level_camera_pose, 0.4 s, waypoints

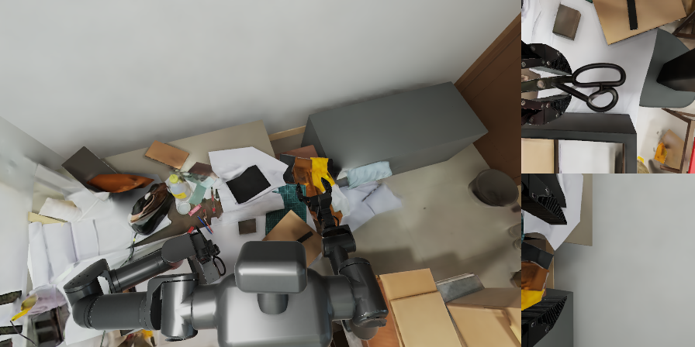R 220 1148 478, -21 24 95, 97 -3 22, 105. L -230 1204 142, 0 100 0, -90 0 -44, 33. Camera 1394, -1 91 41, 100 1 0
R555787369479524595597497522105 L442801286500600500410500456033

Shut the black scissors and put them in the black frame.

L428796277500600500426500433018
